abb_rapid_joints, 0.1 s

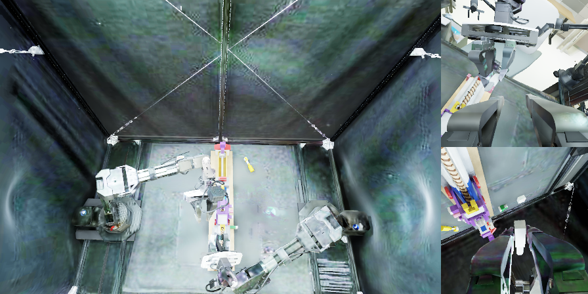R joints 31 25 -17 -51 86 -47, -110 25 226, 65 38 -66, -10 90 42, 11. L joints 19 15 -12 -58 103 72, -39 62 286, -86 -1 -51, -26 86 43, 28. Camera -208 17 1216, 45 -1 -89, 2 -100 2
T_ROB_R: MoveAbsJ [31.1,24.6,-17.4,-50.7,85.5,-46.6], vmax, fine, tool0;
T_ROB_R: g_MoveTo 11.1;
T_ROB_L: MoveAbsJ [19.3,15.0,-12.3,-57.6,103.2,72.0], vmax, fine, tool0;
T_ROB_L: g_MoveTo 28.2;

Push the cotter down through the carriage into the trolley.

T_ROB_R: MoveAbsJ [31.3,24.6,-18.9,-52.3,84.9,-48.6], vmax, fine, tool0;
T_ROB_R: g_MoveTo 0.0;
T_ROB_L: g_MoveTo 28.8;
